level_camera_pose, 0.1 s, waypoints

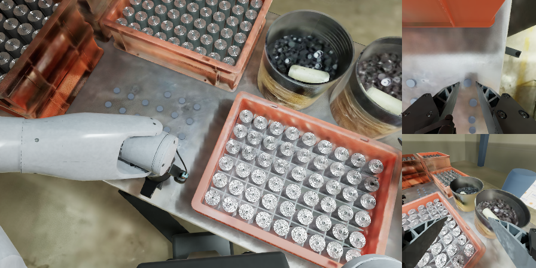R 408 515 180, -34 56 75, 91 -1 42, 78. L -103 768 152, 0 100 0, -39 0 -92, 32. Camera 793, 0 95 33, 100 0 0
R602629295466556575591499542078 L474692288500600500461500408032

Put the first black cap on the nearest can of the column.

L474693288501600500461500408030
